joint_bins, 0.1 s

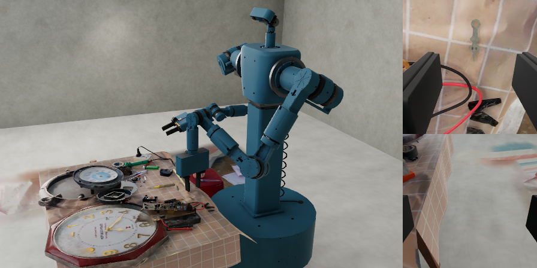R joints 69 -89 75 116 -30 -29 -153, 386 -419 99, 94 1 -35, 2 -100 1, 72. L joints -119 -93 143 -102 -25 119 11, 444 200 63, 0 -1 -100, -96 -29 0, 45. Camera 945 1678 867, -32 -88 -34, -94 34 0

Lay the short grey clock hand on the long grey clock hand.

128 128 128 128 128 128 128 255 128 128 128 128 128 127 130 154
